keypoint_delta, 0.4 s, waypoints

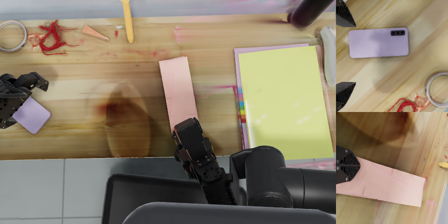R 36 823 104, -27 79 55, 90 0 44, 0. L -333 766 160, -8 99 10, 66 -2 75, 96. Camera 846, 0 98 18, 100 0 0

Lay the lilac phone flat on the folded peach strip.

R500500500500500500500500500 L465529498491500507498498489
